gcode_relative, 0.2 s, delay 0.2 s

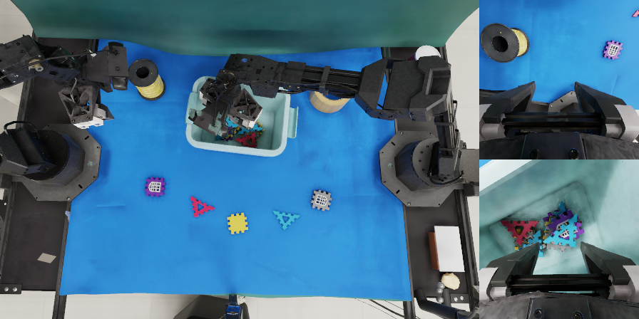R 119 35 59, -16 7 -99, 49 87 -2, 60. L 103 297 184, 3 -20 -98, -99 -16 0, 60. Camera -158 20 819, 21 -2 -98, 1 -100 2

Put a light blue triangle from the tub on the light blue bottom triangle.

T1 G91 G1 X-0.1 Y-0.5 Z-9.3 A-0.2 B0.0 C0.1 S60.6
T2 G91 G1 X0.0 Y0.0 Z0.0 A0.0 B0.0 C0.0 S60.5
